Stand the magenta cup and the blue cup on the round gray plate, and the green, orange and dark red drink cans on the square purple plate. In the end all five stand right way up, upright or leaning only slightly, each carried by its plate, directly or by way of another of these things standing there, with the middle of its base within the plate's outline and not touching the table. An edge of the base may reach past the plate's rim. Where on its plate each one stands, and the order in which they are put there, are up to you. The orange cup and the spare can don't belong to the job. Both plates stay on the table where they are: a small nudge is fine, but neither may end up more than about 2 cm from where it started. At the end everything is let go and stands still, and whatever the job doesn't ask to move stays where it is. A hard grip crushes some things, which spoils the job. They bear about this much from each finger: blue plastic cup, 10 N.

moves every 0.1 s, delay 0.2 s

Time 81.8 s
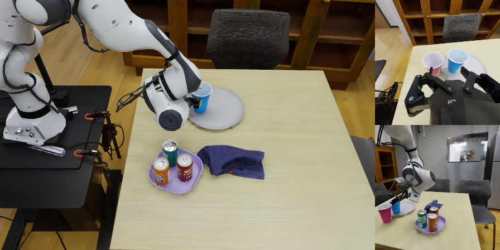C549 R494718477511554584599502485088e421585434

R483492496497503498500
R490492497497502497500
R492494498498502497500
R491496499498502498500
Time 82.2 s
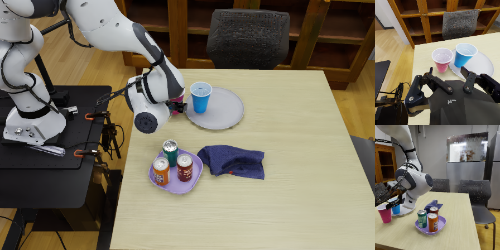C549 R485719475516555582598503479088e416581434

R491497500
R493497500
R497497500
R500498499
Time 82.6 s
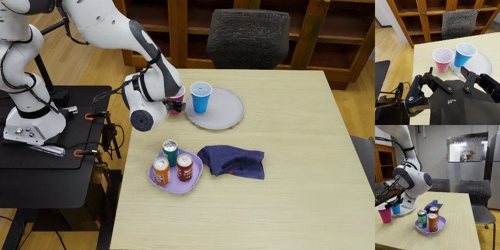C549 R484718475518556581597501477088e414579435

hold
R502501499
R501502500
R501502501
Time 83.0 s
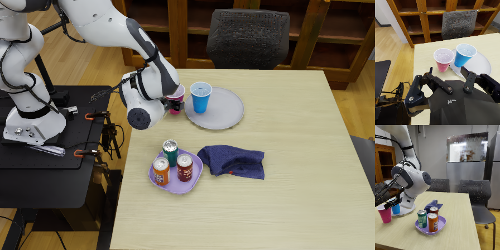C549 R483717475519556581597500477088e412578435

R501502501
R501502501
R501502501
R501502500
R501502500
R503514508
R505526515
R507538524
R510547530
R512545533
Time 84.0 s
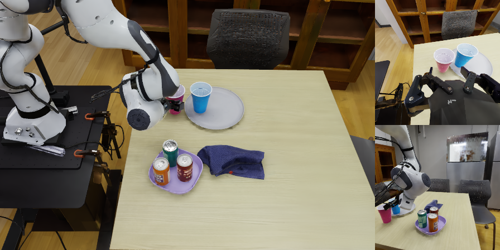C549 R483719476519556581597500477088e414579435

R513541534
R514532530
R513525527
R513518522
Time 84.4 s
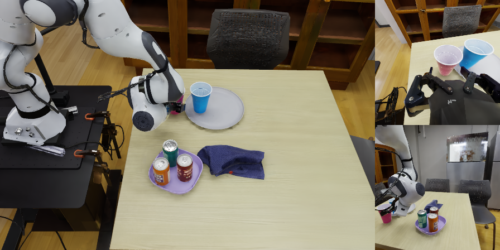C549 R484731486519555581597501477088e424587435

R511514519
R510511515
R509510513
R507508508
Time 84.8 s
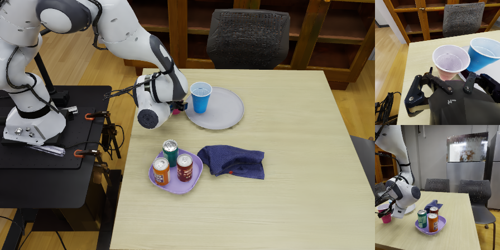C549 R486736493519555581597501477088e428591437

R506506505
R504505502
R504504501
R504504501
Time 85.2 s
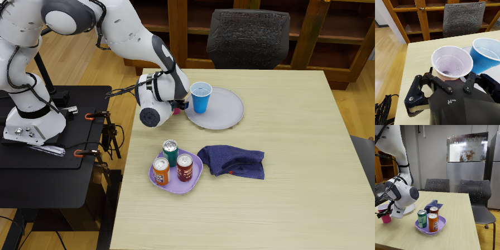C549 R487737496519555581597501477088e429593438

R504504501
R503503501499499500484
R502503501499499500484
R501502500499500500488
R500502498
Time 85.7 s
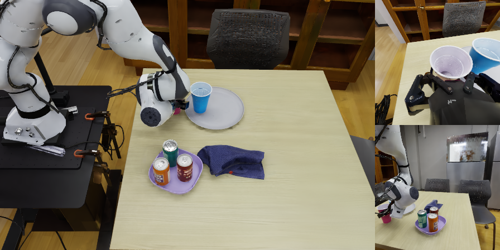C549 R488737496519555581597500477079e430593438

R499501498
R499500498
R499492498
R499484498
R499470498
R498457498
R496460498
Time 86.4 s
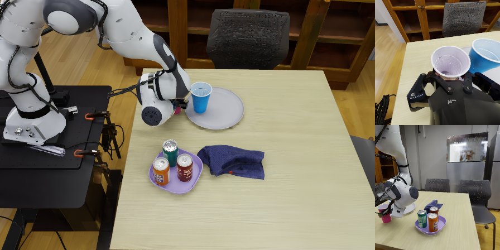C549 R489737496519556581597500477072e429593439

R492467499
R489477499
R488485499501499503500
R488488499501499503500
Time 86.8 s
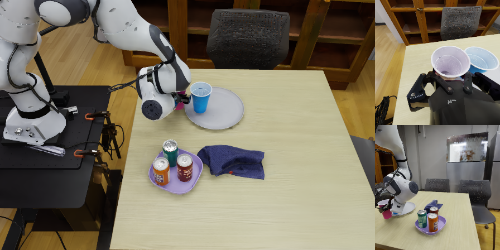C549 R491730496521556580597498476072e426589440

R491490499
R494490500
R497492500
R499495500
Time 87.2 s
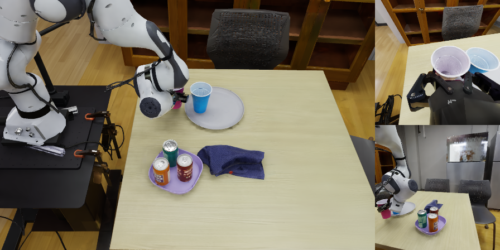C549 R489729496519557580597500477072e424586441

hold
hold
R502502499
R502502500
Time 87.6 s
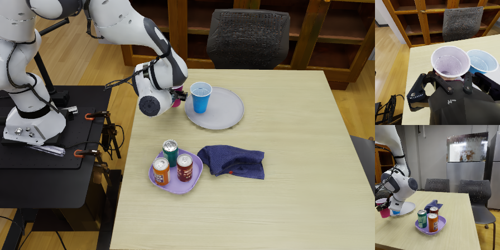C549 R488726496519556581597500477072e422585441

R502502500
R502503500
R502503501
R501503501
R501503501
R501503501
R501485501
R502468501500499499500
R502442500500497499500
R501420499499497500500
R510410498499497500500
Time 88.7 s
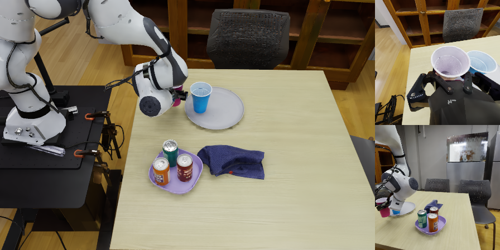C549 R488724496518555581598501478072e420583441

R517409498498497500500
R538434498498496500500
R557461498499496500500
R574487500500496500500
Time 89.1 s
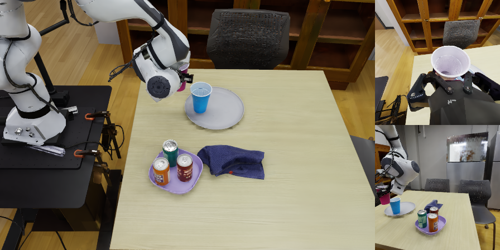C549 R494701496514555582599500483072e410575443

R585506501501495501500
R592518504501494502500
R596523506501494502500
R595532507501494501500
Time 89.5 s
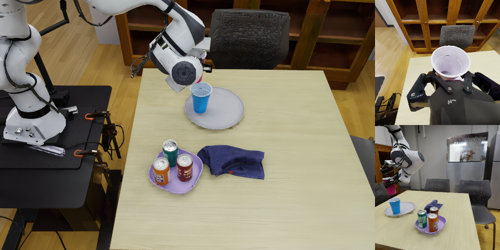C549 R512692495511556582599499488072e414578442

R593538508501495500500
R574556509501495500500
R556571509501495500500
R536579509501496500500
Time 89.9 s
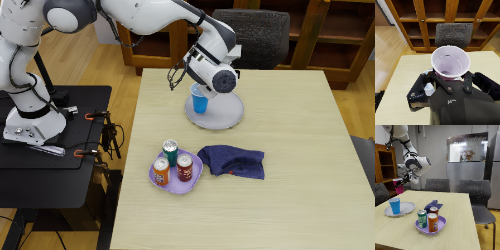C549 R535700494505556582600500494072e432596440

R525580508
R518568508
R516555507500498497500
R515538507500499497500
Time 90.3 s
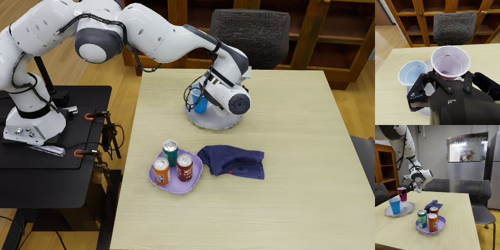C549 R543723495502556583600503496072e443617440

R514525506499499496500
R513512506499499496500
R512504506499499496500
R510501505499499496500
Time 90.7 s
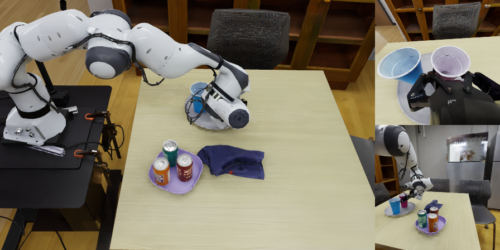C549 R544736495501555584600503497072e446629440

R508501505499499497500
R507501505499499497500
R506501505499499497500
R505501504
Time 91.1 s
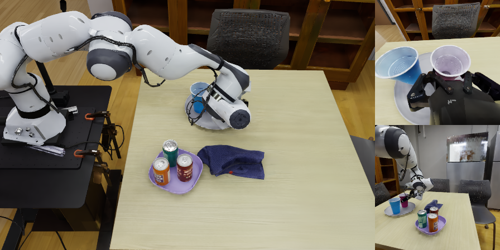C549 R545737495501555584600502497072e447631441

R504501503
R503501501499500499516
R502500500500501500516
R501500500500501500513
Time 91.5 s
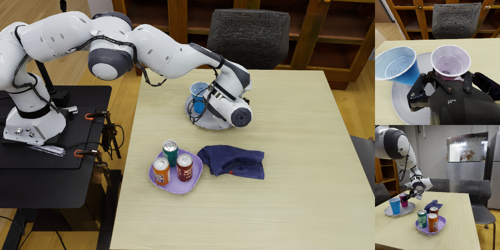C549 R546737497501556583600501498072e447631442

hold
R501498500
R501498500
R501498500
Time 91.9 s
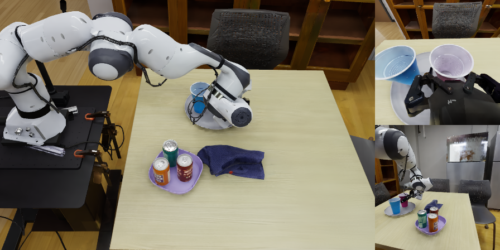C549 R546737497501556583600500498088e447632442

R501498500
hold
hold
hold
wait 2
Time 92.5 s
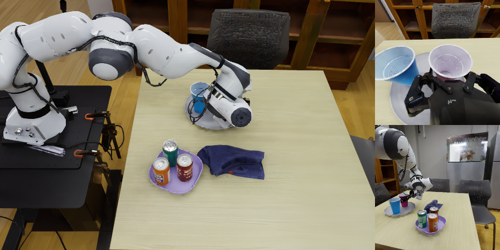C549 R547737497502556583600500497088e447632442

R499493484
R498486469
R497467454
R494449446
R490431455
R486421466500497502500
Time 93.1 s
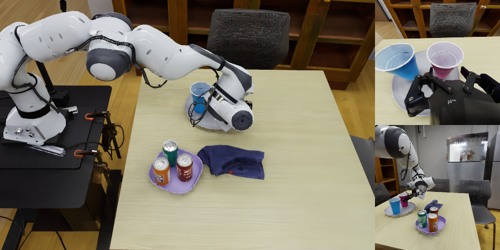C549 R549734489505556583600499495088e446629439

R483429480499496503500
R480440488498496504500
R479465495498497505500
R480485497498498505500
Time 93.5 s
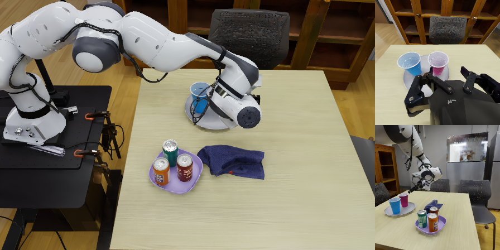C549 R551712478506554584600496495088e443619434

R481498498499498505500
R482503498499498505500
R485503497499498505500
R487500497499498504500
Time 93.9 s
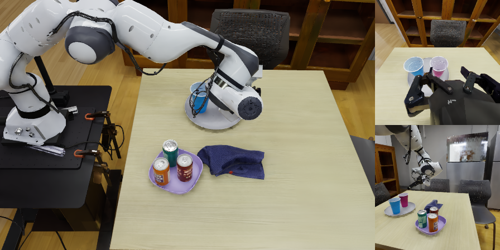C549 R550706477506555584600496496088e441613434

R489498497499498504500
R492497498
R496497499
R498498500
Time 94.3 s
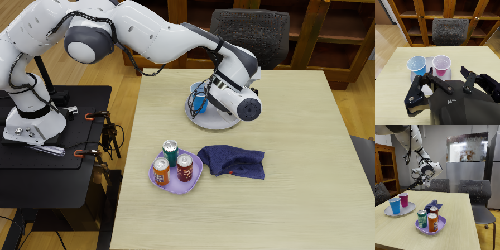C549 R547707477503555583600499497088e440612434

hold
hold
R501502501
R501501501
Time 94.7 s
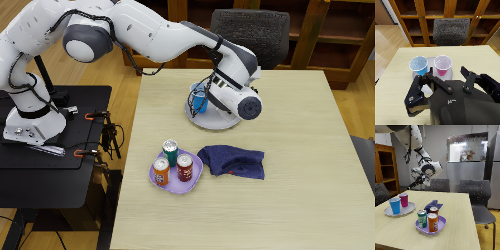C549 R546706476502556583600501498088e440611434

R502501501
R502501501
R502501501
R502501501
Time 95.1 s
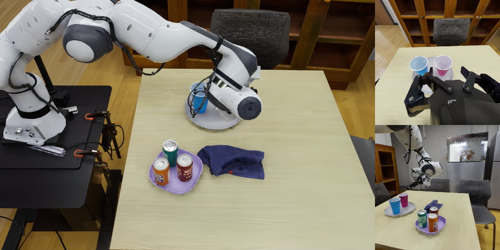C549 R546706476502556583600501498088e440611434

R502501501
R502501501
R502501501
R502501501
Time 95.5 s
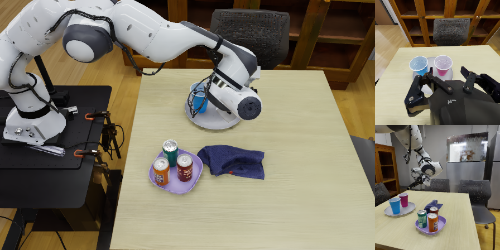C549 R546706476502556583600501498088e440611434

R502501501
R502501501
R502501501
hold
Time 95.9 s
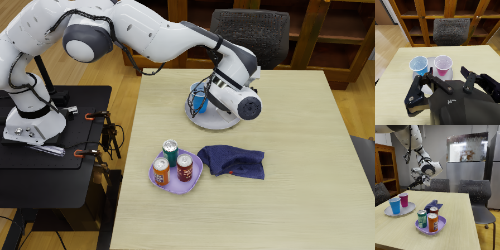C549 R546706476502556583600501498088e440611434

hold
R502501500
R502501500
done
